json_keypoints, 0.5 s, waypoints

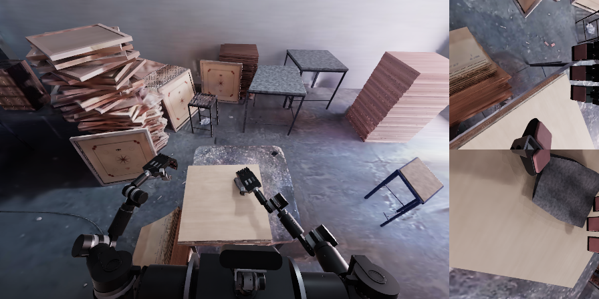R 683 -70 108, 18 79 -58, 93 -34 -17, 95, tips -35 87 164, 24 190 211, 13 214 185, 12 233 155. L 657 470 276, 8 -92 -39, -87 -26 41, 80, tips -28 -96 160, -7 -179 186, -13 -203 163, -12 -221 132. Camera -63 69 1344, 67 2 -74, 4 -100 1
{"right": {"points": [661.8, -165.1, 177.7, 630.1, -50.7, 117.7, 736.7, -89.4, 97.9], "thumb": [-35.1, 87.0, 163.6], "index": [24.2, 190.1, 210.7], "middle": [12.8, 214.0, 185.3], "ring": [12.0, 233.3, 155.4]}, "left": {"points": [647.0, 579.8, 322.7, 613.3, 456.9, 296.7, 700.9, 482.6, 255.2], "thumb": [-27.9, -95.7, 159.8], "index": [-6.9, -179.3, 186.4], "middle": [-12.6, -203.5, 162.6], "ring": [-12.5, -220.8, 132.5]}}

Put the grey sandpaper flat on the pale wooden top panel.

{"right": {"points": [590.8, -73.1, 173.9, 540.7, 34.4, 113.6, 652.1, 13.8, 94.0], "thumb": [-34.6, 87.1, 163.5], "index": [23.9, 190.8, 211.4], "middle": [12.5, 214.6, 185.8], "ring": [12.0, 233.2, 155.3]}, "left": {"points": [647.0, 580.3, 321.7, 613.2, 457.2, 296.8, 701.1, 482.5, 255.2], "thumb": [-28.2, -95.5, 159.8], "index": [-7.0, -179.1, 186.3], "middle": [-12.2, -203.8, 162.8], "ring": [-11.6, -221.6, 132.9]}}
